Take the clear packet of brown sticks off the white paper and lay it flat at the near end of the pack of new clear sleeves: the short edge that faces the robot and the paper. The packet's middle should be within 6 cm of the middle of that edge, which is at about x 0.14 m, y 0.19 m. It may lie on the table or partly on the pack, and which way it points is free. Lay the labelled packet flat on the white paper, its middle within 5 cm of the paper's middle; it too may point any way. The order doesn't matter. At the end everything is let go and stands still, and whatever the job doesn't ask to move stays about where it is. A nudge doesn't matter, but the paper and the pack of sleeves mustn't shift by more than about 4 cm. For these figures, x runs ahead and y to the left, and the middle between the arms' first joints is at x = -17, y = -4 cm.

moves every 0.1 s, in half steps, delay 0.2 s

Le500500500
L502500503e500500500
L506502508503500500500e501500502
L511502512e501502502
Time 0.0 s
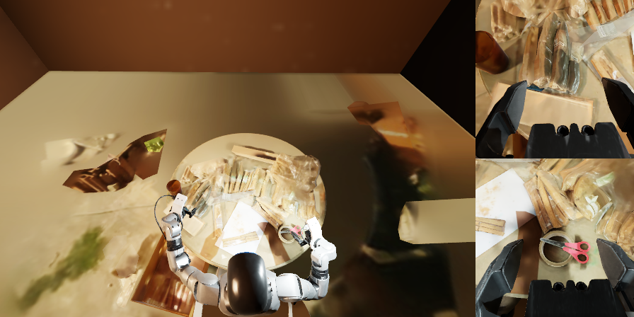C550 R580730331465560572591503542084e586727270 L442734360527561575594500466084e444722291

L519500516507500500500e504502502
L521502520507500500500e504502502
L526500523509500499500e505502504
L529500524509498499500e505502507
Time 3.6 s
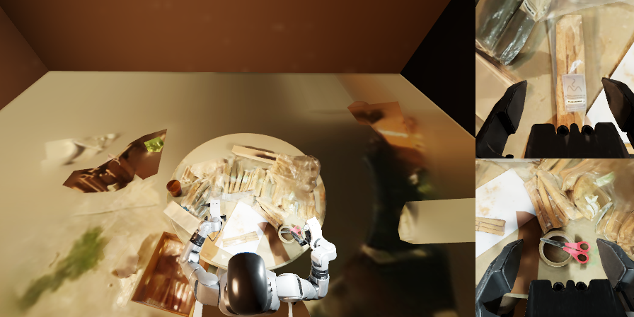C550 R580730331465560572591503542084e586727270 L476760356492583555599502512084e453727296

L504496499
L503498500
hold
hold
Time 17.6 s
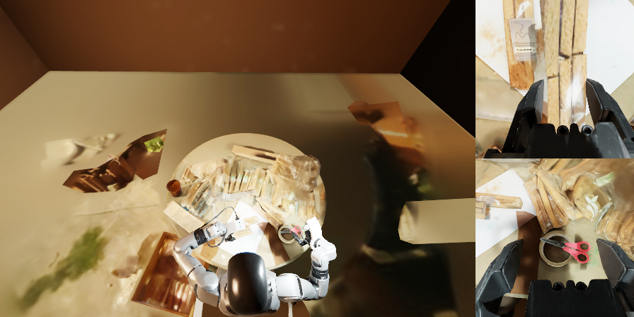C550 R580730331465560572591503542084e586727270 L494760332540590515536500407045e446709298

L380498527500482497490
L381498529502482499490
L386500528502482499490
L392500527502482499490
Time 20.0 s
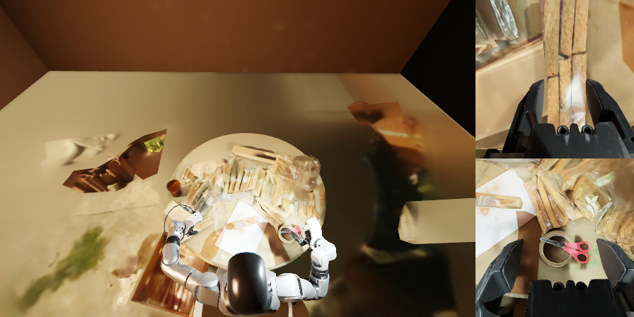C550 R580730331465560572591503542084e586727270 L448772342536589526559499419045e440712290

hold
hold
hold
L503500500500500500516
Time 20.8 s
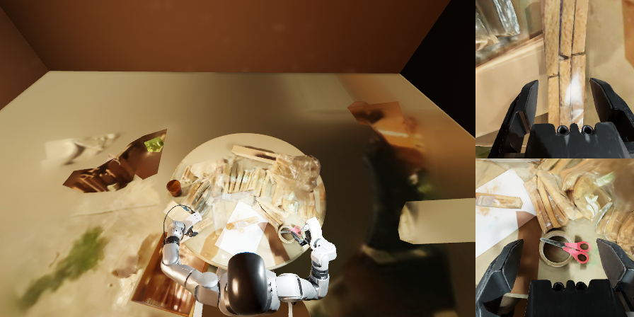C550 R580730331465560572591503542084e586727270 L447772342536590526559500420059e440711290

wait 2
L500492500
L500484500
L498464501500500500506
L500450500500500497506
L494430499504506492510
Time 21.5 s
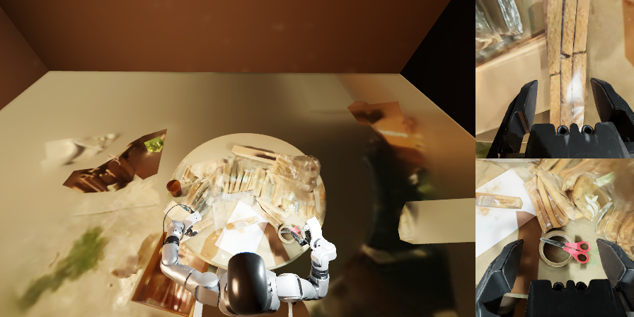C550 R580730331465560572591503542084e586727270 L446768342535590526560501420063e439709289

L493420500507512485507
L490428502510516483508
L487442502511516485505
L491466501508510490500
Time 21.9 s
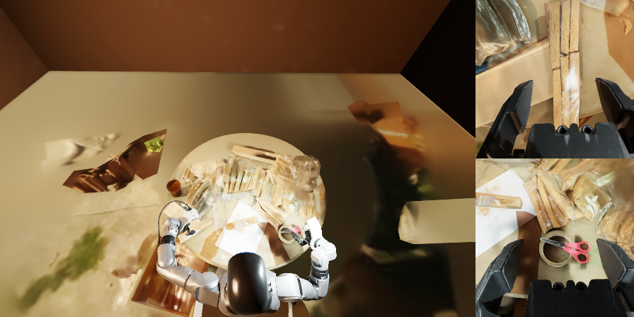C550 R580730331465560572591503542084e586727270 L445756341543587526554499416073e438705288

L495480503504504495500
L501492504
L502496503
hold
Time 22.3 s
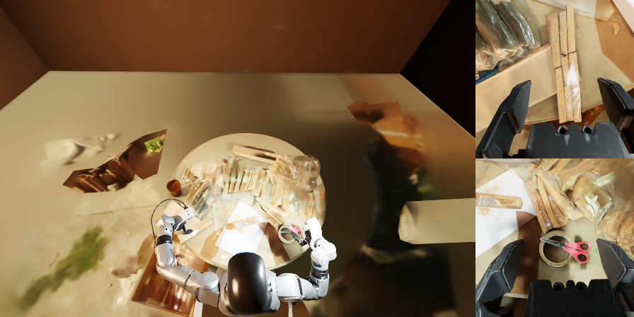C550 R580730331465560572591503542084e586727270 L443753342546585526551499414075e438705288

hold
hold
hold
hold
hold
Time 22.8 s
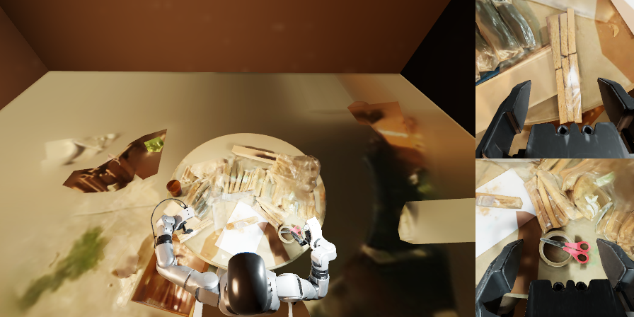C550 R580730331465560572591503542084e586727270 L444753342546585527551499414075e438705288

hold
hold
hold
hold
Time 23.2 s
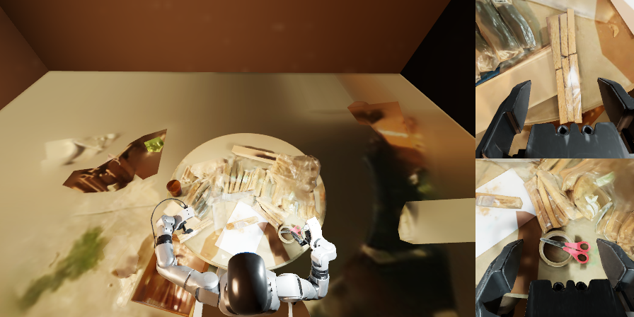C550 R580730331465560572591503542084e586727270 L444753342546585527551499414075e438705288

hold
hold
hold
hold
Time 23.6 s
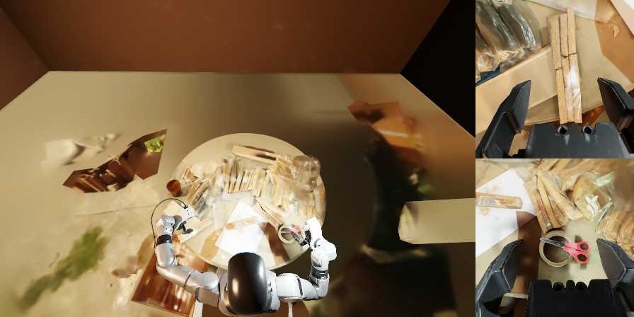C550 R580730331465560572591503542084e586727270 L444753342546585527551499414075e438705288

hold
hold
hold
hold
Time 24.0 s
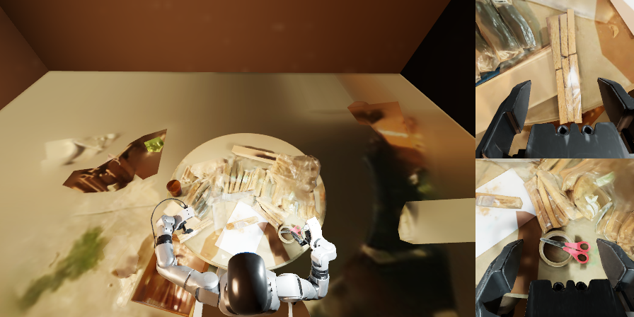C550 R580730331465560572591503542084e586727270 L444753342546585527551499414075e438705288

done
